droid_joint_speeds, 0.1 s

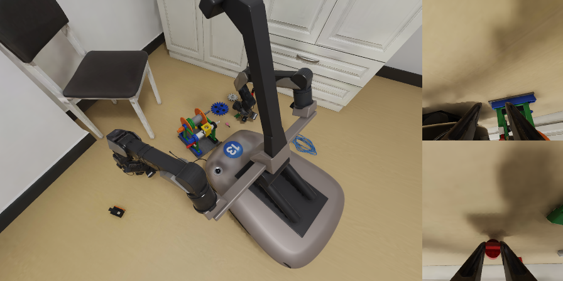R joints 5 174 -70 -47 -43 -97, 230 -414 26, 8 -65 -76, 99 14 -1, 21. L joints 15 162 -107 26 -44 -50, 327 340 114, -11 -65 -76, 96 -28 9, 37. Camera -182 429 1061, 38 -38 -85, -71 -71 0

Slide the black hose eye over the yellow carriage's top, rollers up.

[0.00, -0.14, 0.24, -0.13, 0.00, -0.03, 1.00, 0.15, 0.02, -0.02, -0.01, 0.04, 0.26, 0.61]
